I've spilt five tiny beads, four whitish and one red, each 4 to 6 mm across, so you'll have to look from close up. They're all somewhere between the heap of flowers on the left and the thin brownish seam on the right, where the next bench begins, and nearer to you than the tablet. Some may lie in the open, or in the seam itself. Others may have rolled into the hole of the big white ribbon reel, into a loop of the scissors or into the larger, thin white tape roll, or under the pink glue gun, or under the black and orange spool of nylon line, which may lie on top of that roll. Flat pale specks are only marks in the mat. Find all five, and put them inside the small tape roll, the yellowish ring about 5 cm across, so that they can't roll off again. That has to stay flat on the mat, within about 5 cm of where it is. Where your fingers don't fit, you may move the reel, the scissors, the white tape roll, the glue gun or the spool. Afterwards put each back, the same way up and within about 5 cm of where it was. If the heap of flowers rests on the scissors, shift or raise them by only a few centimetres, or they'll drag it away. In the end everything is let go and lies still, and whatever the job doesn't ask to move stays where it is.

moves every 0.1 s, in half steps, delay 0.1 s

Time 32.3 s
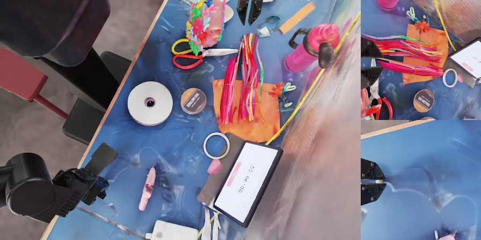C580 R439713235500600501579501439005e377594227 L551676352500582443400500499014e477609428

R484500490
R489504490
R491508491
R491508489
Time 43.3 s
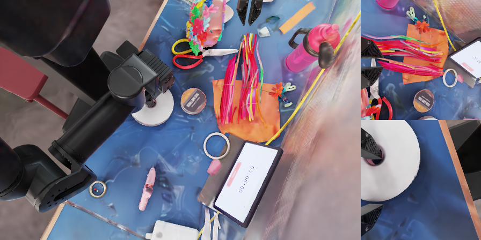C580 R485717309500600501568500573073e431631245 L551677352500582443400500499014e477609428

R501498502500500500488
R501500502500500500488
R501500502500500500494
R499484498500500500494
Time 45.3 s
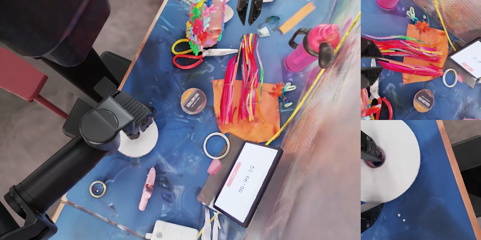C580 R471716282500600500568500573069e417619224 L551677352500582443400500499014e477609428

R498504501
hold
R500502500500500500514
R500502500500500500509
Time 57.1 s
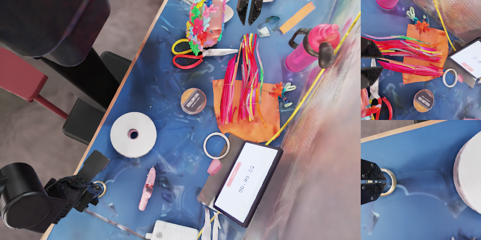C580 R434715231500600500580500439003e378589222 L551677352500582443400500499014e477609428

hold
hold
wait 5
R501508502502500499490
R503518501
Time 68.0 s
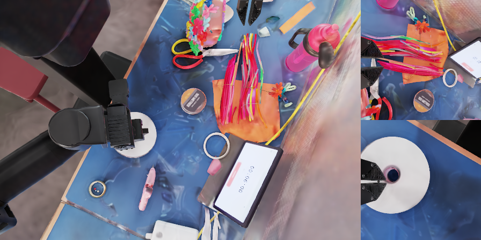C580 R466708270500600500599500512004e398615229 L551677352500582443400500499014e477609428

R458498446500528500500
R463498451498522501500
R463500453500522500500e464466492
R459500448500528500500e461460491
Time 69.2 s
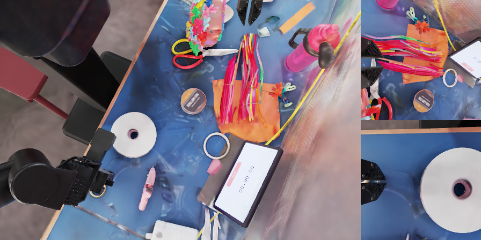C580 R444710241501600501590500457004e382593221 L551677352500582443400500499014e477609428

R469514466498518501500
R474514472500516500500
R479512479500514500500
R485508481498510501500
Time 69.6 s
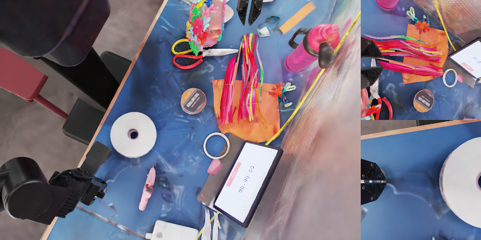C580 R438713234500600500585500447004e379590222 L551677352500582443400500499014e477609428

R491504491
R495504494500504500500
R492504493500506500500
R491504491500506500500
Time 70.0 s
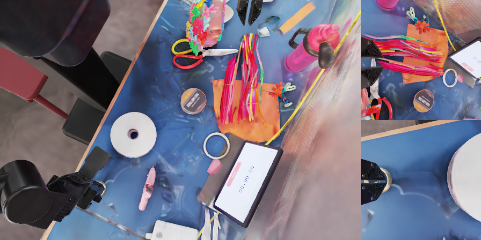C580 R436714232500600500582500443004e378590223 L551677352500582443400500499014e477609428

R492506493500506500500
R493506490499506498500
R494504492499506498500
R495502494
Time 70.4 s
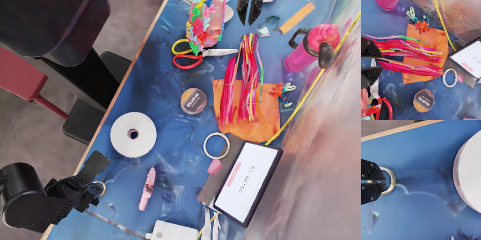C580 R435715230500600500580500440004e377590224 L551677352500582443400500499014e477609428

hold
hold
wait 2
R500510504502500499490
R501518508
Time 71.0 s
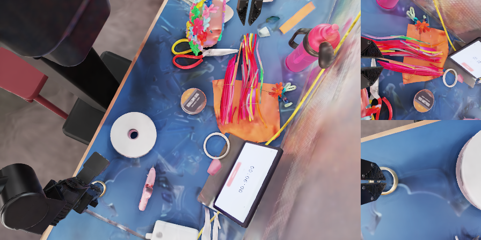C580 R434716230500600500579500439003e377590225 L551677352500582443400500499014e477609428

R500514504500500500514
R503504501500500500511
R502500499500500500508
hold
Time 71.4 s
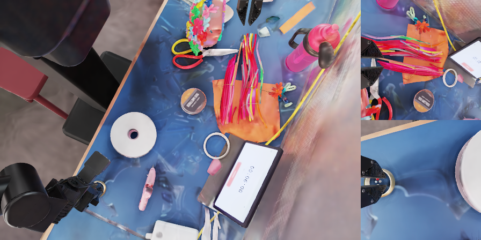C580 R434718231500600500579500439012e377591226 L551677352500582443400500499014e477609428

hold
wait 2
R502490499
R500478500
R513468514500496500500
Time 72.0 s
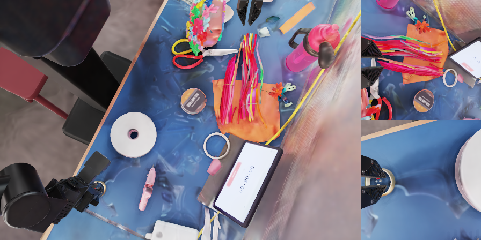C580 R434717231500600500579500438013e377591225 L551677352500582443400500499014e477609428

R522462530500492500500
R538464545500488500500
R545468552500486500500
R551470554501486497500
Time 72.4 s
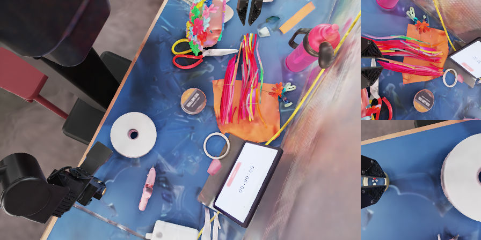C580 R439710236499600499582501443013e378591224 L551677352500582443400500499014e477609428

R547482551501488497500
R540494546502490499500
R535500539502494499500
R530500528501494497500
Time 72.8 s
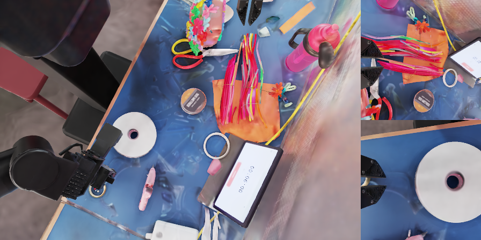C580 R447707246499600500586500450013e382598224 L551677352500582443400500499014e477609428

R521500523
R514500516
R510506513500496500500
R509508509
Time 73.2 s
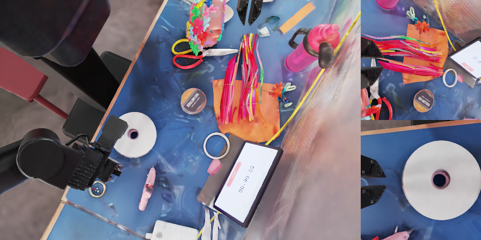C580 R451707250500600500588500452013e384602226 L551677352500582443400500499014e477609428

R508510507
R508510507500496500500
R508510507
R508508507
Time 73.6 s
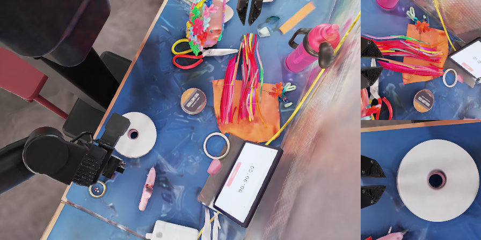C580 R452709251500600500589500454013e386604227 L551677352500582443400500499014e477609428

R504504505
hold
hold
hold
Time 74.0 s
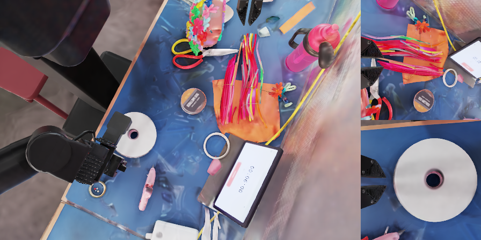C580 R453710252500600500589500455013e386606228 L551677352500582443400500499014e477609428

hold
R497520499
R496540500
R495540504
R500530511
R509516520
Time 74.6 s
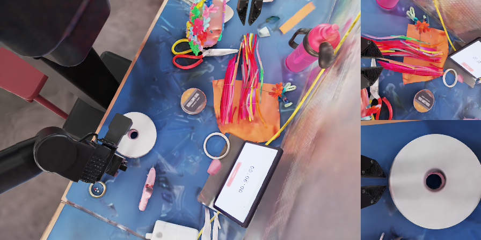C580 R452716253500600500589500455013e387608230 L551677352500582443400500499014e477609428

R514506527
R519500537
R522500545
R526500548
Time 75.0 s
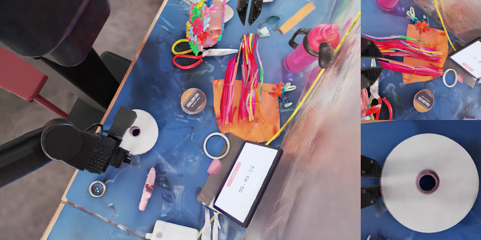C580 R455718258500600499589500455013e389613235 L551677352500582443400500499014e477609428

R525500546
R523500547
R523500547
R522500545
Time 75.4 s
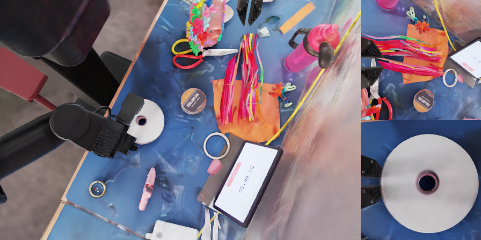C580 R460718268500600500589500455013e393618240 L551677352500582443400500499014e477609428

R522500538
R516502530
R512502523
R508500518
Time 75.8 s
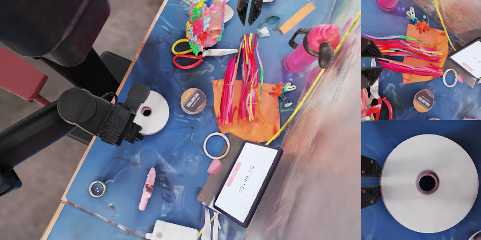C580 R464718275500600500589500455013e397623245 L551677352500582443400500499014e477609428

R507500516
R507500515
R504500509
R505500506
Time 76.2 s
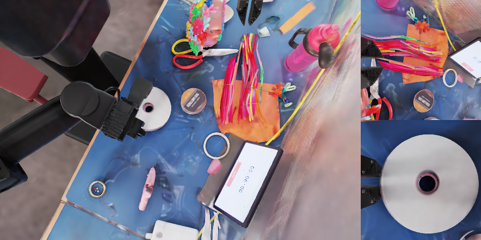C580 R465718278500600500589500455013e398624248 L551677352500582443400500499014e477609428

R506500508
R506500513
R504500509
R502500504
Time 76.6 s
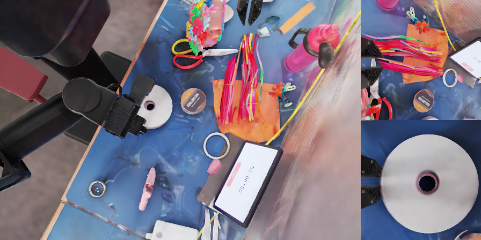C580 R466718280500600500589500455013e399625249 L551677352500582443400500499014e477609428

hold
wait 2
R497482493
R492466486
R495460489
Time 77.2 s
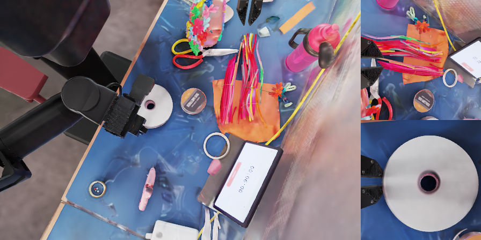C580 R466715279500600500589500455013e399625248 L551677352500582443400500499014e477609428

R496462495
R498452501504500500507
R500442500507498501507
R507422486511492500514
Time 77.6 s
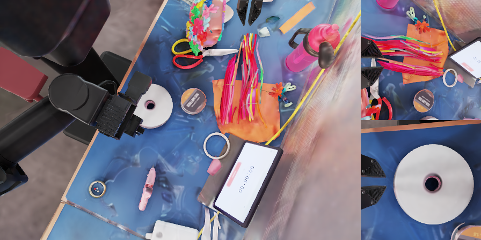C580 R465706278499600502589502455016e398622244 L551677352500582443400500499014e477609428

R509406472515490500511
R517436446513490499515
R524474428508492499510
R524488417506494499507
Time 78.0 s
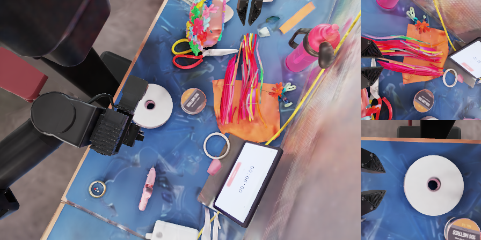C580 R466693273497599513592508462031e397616232 L551677352500582443400500499014e477609428

R518490443
R518494442502498499508
R513498441508494503508
R521498416504494500506
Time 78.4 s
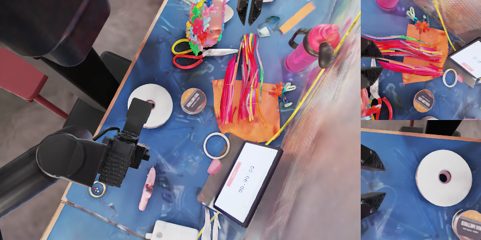C580 R469692262495598518593511466039e397610223 L551677352500582443400500499014e477609428

R516498442
R512500440501498502508
R512500440508494503507
R523498415504494500506
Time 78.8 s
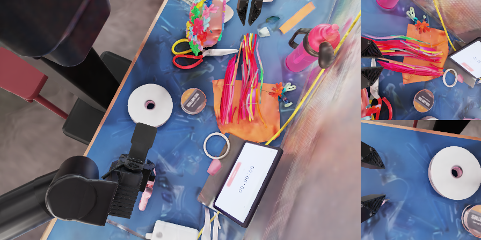C580 R472692251493597523594514470046e398604217 L551677352500582443400500499014e477609428

R517498440
R514500448503498501509
R512502453507496501508
R514500443503496501506
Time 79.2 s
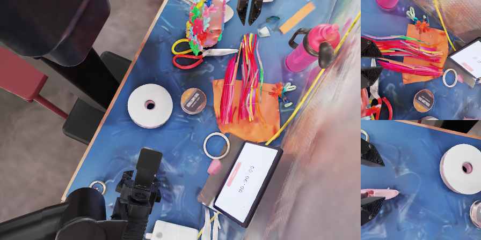C580 R475692240491596527595516474054e400601213 L551677352500582443400500499014e477609428

R511500456
R510500465503498501500
R506500475
R507504481
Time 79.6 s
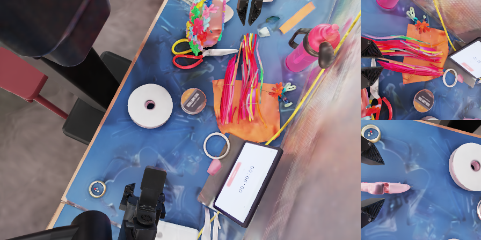C580 R476692232490595529596517476057e403600211 L551677352500582443400500499014e477609428

R504508489502498499500
R501512493
R501512493503498501500
R502510495
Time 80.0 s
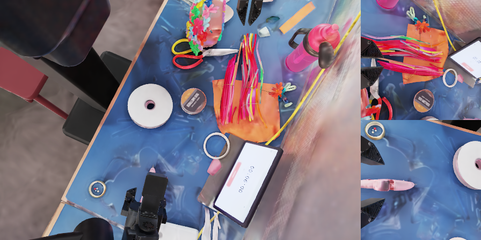C580 R477694229490595530596518478057e404601211 L551677352500582443400500499014e477609428

R504510494503498501500
R503508497
hold
hold
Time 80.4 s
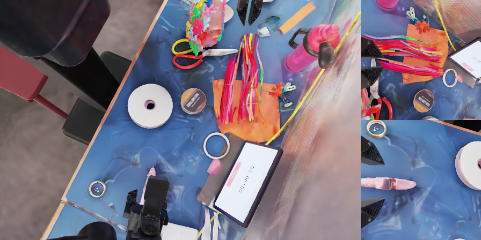C580 R477696228489594531596518479057e405602211 L551677352500582443400500499014e477609428

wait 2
R501506502495500502500
R501512502488500503500
R502522510488500503500
R500532511488500503500
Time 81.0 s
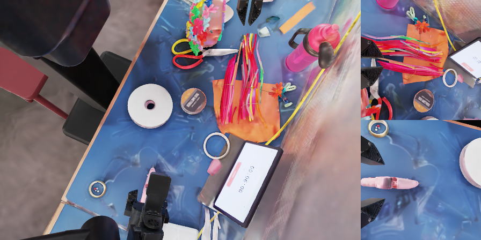C580 R477698228487596525596519478057e406603212 L551677352500582443400500499014e477609428

R499532513494500501500
R496528511
R495524504
R497518503
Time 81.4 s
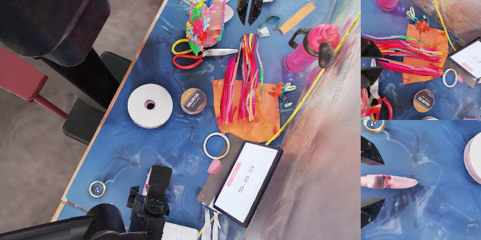C580 R477704230486597522595519477057e407607214 L551677352500582443400500499014e477609428

R499514503
R500512500
R498512501
R498512501
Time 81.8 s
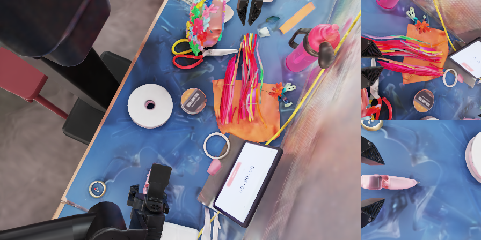C580 R476707230486597522595519477057e408608215 L551677352500582443400500499014e477609428

R499514503
R499510503
R500504500500500500460
R501500497500500500460
